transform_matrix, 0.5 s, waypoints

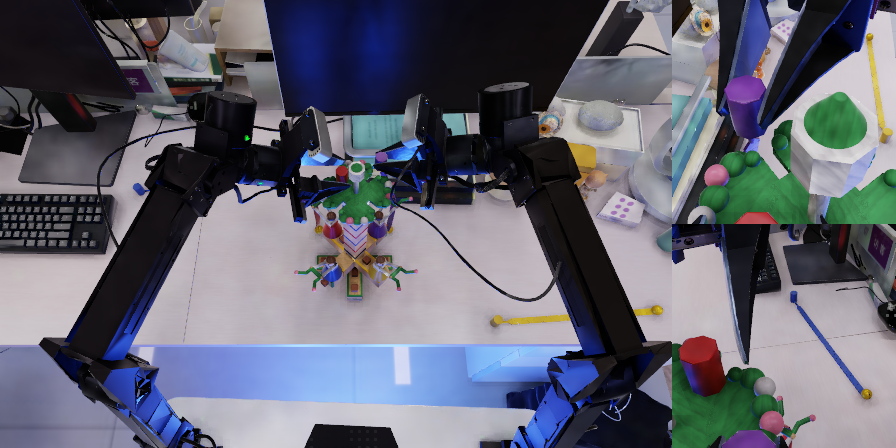R 403 -38 345, 14 93 -35, 99 -15 0, 18. L 381 27 339, 18 -88 -43, -98 -20 0, 41. Camera 13 3 945, 43 4 -90, 4 -100 -3
right matrix: 0.048 0.989 0.142 0.403 0.348 -0.150 0.925 -0.038 0.936 0.005 -0.352 0.345; gripper: 0.018
left matrix: 0.087 -0.980 0.181 0.381 -0.420 -0.201 -0.885 0.027 0.903 0.001 -0.429 0.339; gripper: 0.041

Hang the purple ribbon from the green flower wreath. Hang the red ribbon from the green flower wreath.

right matrix: 0.052 0.988 0.147 0.384 0.343 -0.156 0.926 -0.020 0.938 0.002 -0.347 0.346; gripper: 0.004
left matrix: 0.085 -0.980 0.182 0.373 -0.420 -0.201 -0.885 0.069 0.904 -0.001 -0.428 0.359; gripper: 0.042
